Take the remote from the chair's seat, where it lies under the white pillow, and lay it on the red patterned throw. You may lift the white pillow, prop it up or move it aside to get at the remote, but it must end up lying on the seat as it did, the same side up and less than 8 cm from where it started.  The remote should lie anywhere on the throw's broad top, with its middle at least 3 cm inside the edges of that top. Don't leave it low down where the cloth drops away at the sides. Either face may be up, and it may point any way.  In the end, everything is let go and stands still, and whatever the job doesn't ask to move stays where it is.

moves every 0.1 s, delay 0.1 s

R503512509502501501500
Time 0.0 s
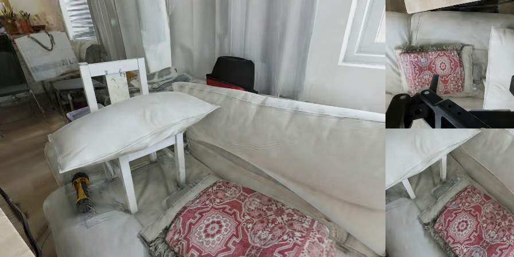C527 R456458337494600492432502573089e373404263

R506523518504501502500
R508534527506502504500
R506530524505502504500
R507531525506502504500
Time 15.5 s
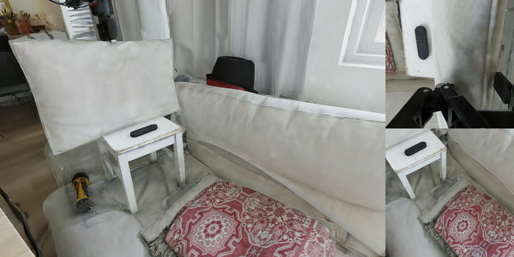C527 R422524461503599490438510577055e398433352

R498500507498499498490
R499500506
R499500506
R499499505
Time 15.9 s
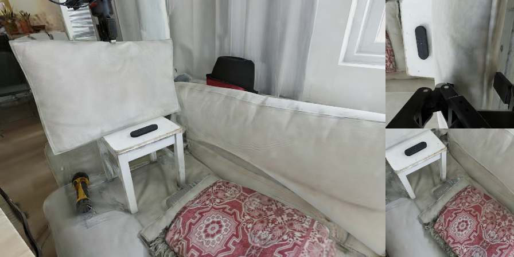C527 R422525462503599489438511577055e398434353

R499499505
R499499505
R499499505
R499499505
R499499505
R499499505
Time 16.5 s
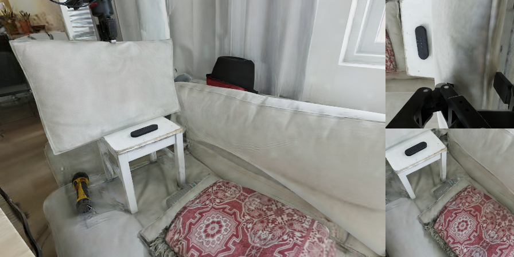C527 R422525462503599488437511577055e398434354

R499499504
R499499503
R500499502
R500499502
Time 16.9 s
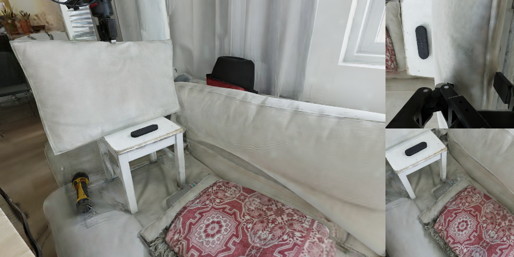C527 R422525463504599487437512577055e398436355

R500499502
R500499502
R500499502
R500499502
R500499502
R500499501
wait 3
R501499501501500499533
R501499501501500499533
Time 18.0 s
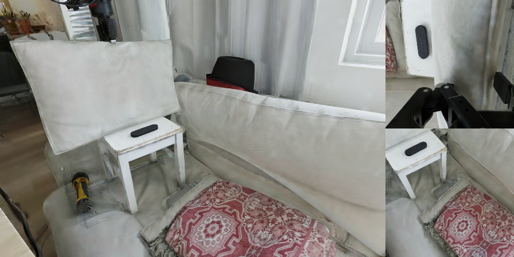C527 R422525463504599487437513577055e398436355

R501499501501500500533
R500499501501501500526
R499499501501501500517
R499500501501500500508
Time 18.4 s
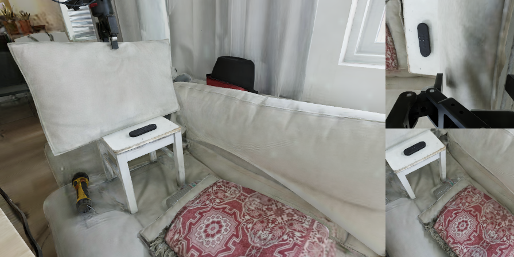C527 R422525463505599487437513577084e398436355

R498500500
R498500500
R497500500
R497500500
R498500500
R498500500
hold
R499478501
R500455501
R509449489502500502500
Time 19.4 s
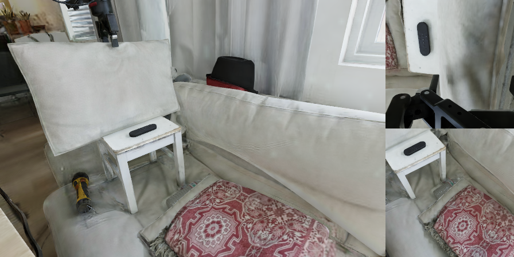C527 R422522464506599489437513577089e398435354

R518450475503499503500
R526467462503498504500
R529484451503497505500
R528497448504496506500
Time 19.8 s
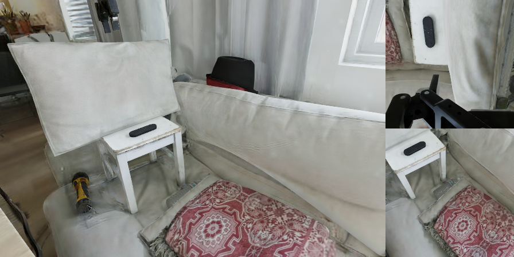C527 R428509461506600492438510578089e399429349

R517503457503496505500
R513507457503495506500
R512510458505495506500
R512511459505495506500
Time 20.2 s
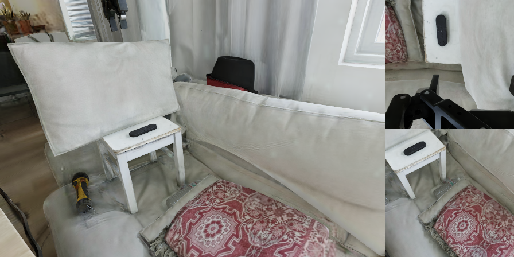C527 R437510451504600495437507577089e402420341

R513518458506495507493
R512523459506495507493
R509524463506496507494
R506530467506496506491
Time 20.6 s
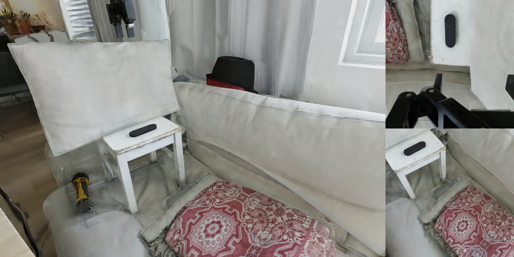C527 R444515442501600498435502576081e404416334

R503535472506496506491
R502538474506496506491
R501542477506497505490
R501543480505497505492
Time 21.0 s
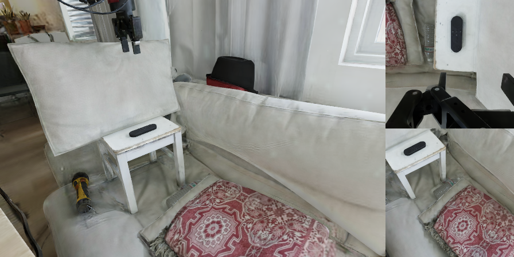C527 R448527435499600502433497575071e406414332

R500544483505497505493
R498532490504497504500
R497535494504497504500
R496538497504498503500
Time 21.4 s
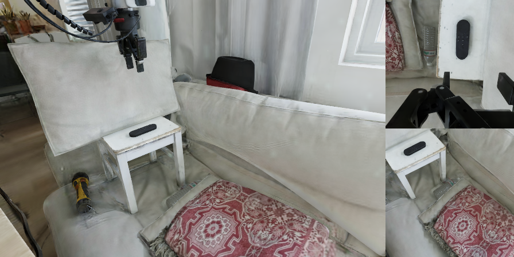C527 R450538430497600504433495574064e407415333

R497545497504498504500
R497535498503498503500
R497537500503498503500
R496539502503498503500
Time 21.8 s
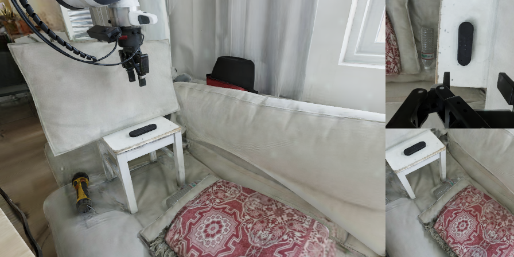C527 R450551429496600506432493573064e409419337

R495542503503498503500
R496536503502499502500
R496533503502499502500
R497528505502499502500
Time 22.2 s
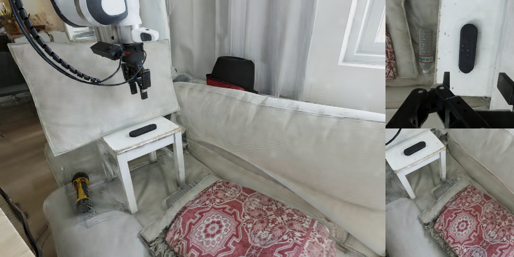C527 R449560429496600506432493573064e411423341

R497524506503499503500
R498521507503499503500
R499518507503499503500
R500515507503499502500
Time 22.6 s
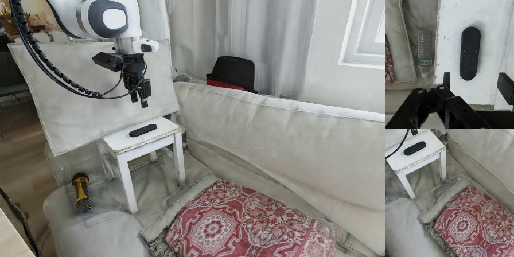C527 R448567429495600506432493573064e411427345

R499513507502499502500
R499512507502499502500
R499512506502499503500
R499512506503499503500
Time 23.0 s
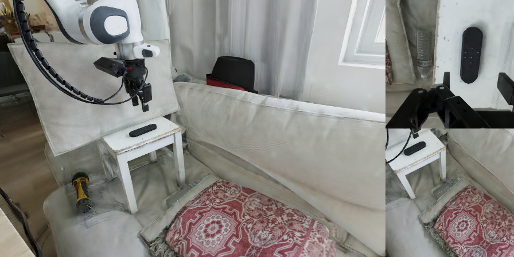C527 R448571429496600506432493573064e412429346

R499509506503499503500
R499507506503499502500
R499504505502499502500
R499502505502499502500
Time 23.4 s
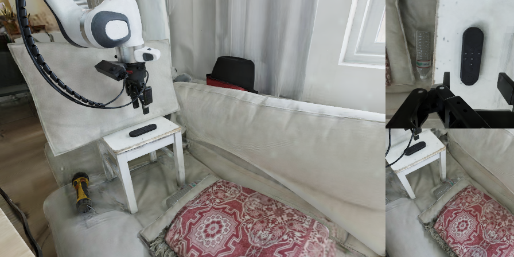C527 R448573429495600506432492573064e413430347

R499502505502499502500
R499502504502499502500
R499502504502499502500
R499502504502499502500
R499502504502499502500
R499502504502499502500
R499503503502499502500
R500502502
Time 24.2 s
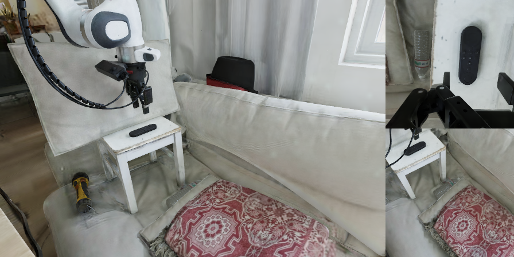C527 R448573430495600507432491572064e413430347

R500502501
hold
hold
hold
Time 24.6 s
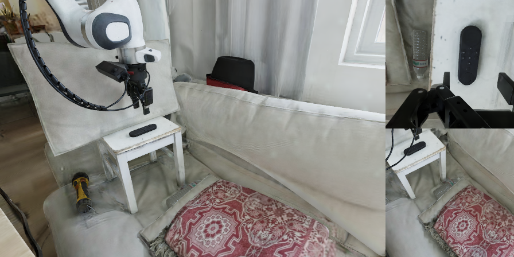C527 R448574431494599508431490572064e413431347

hold
hold
hold
hold
hold
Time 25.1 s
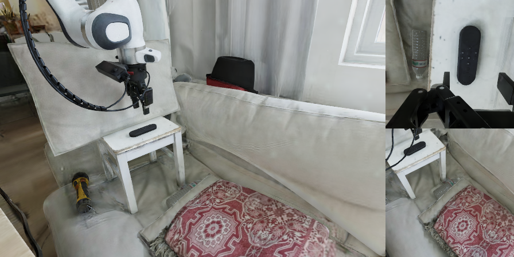C527 R448574431493599508431490572064e414431348

hold
R498513502
R496526504500501500500
R495536505500502500500
R496540506
R497534506
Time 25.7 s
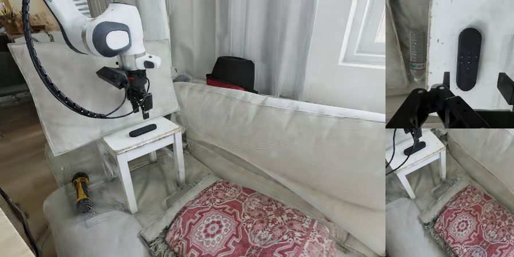C527 R446580431493599508432489572064e414434350

R499528506
R499521506500502500500
R500516506
R500511505
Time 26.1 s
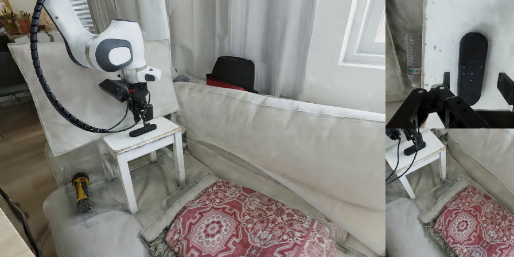C527 R445589432493599508432489573064e415441354

R500509504
R500508503
R500509502
R500510502
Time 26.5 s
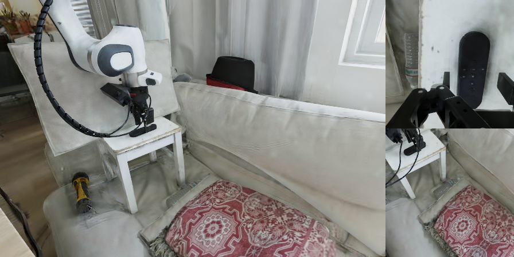C527 R445592433493599508432489573064e416444355

R499509502
R500506502500501500460
R500503502500501500460
R500501501500501500460
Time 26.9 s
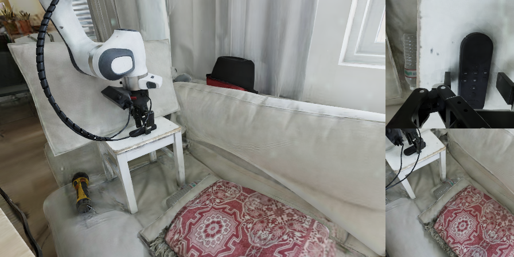C527 R445594433493599508432489573052e416445356

R499501501499501500460
R498502499499501500460
R497502499499501500463
R497502499499501500463
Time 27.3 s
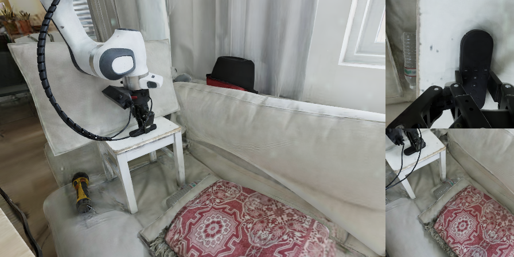C527 R446594434493599509433489573037e416446356

R497502499499501500463
R497502499
R498502499
R498502499
R498502499
R498502499
R498502499
R498502499
R498502499
R498502499
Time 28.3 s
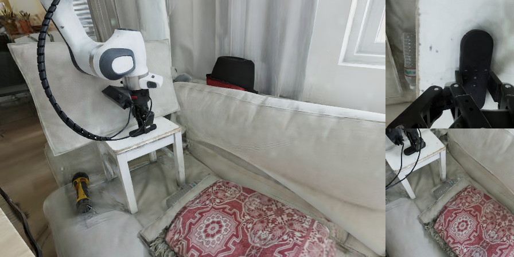C527 R446594434493599509433489573037e416446356

R498502499
R498502498
R498502498
R499502498
R499502498
R499502498
R499502498
R499502498
R501482496
R502462494
R509451486
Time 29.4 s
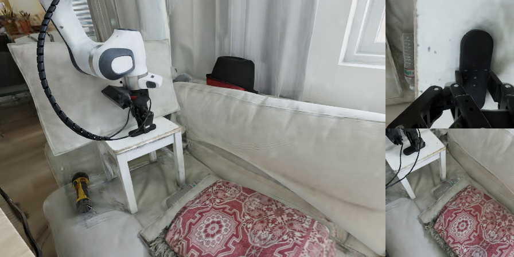C527 R445594434493599509433489574037e416445356

R518441477
R527448464
R532459454
R534471449
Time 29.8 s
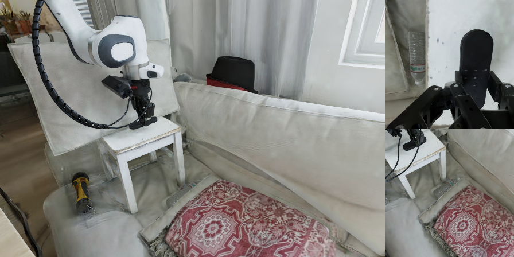C527 R449585431494599508435490575037e416439352

R526478458
R525481460500497500490
R525482462501497499490
R529482459502496499490
